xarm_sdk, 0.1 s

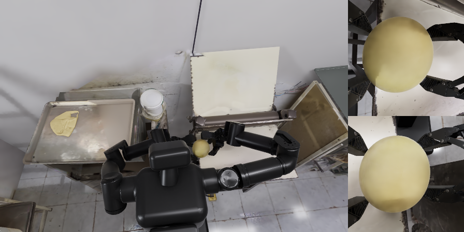R 303 -272 51, 2 26 -96, 99 -10 -1, 71. L 300 -167 33, 0 -62 -79, -100 -1 1, 72. Camera -176 -20 1286, 53 -3 -85, -9 -100 -2
right.set_servo_cartesian([302.5, -271.9, 50.9, -179.5, -15.3, 84.1])
right.set_gripper_position(589)
left.set_servo_cartesian([299.7, -166.8, 32.6, 179.2, -38.1, -88.9])
left.set_gripper_position(592)

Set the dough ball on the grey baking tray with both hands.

right.set_servo_cartesian([297.8, -257.3, 67.3, -179.6, -16.2, 84.8])
right.set_gripper_position(579)
left.set_servo_cartesian([297.4, -169.9, 56.8, 179.8, -39.6, -89.6])
left.set_gripper_position(594)
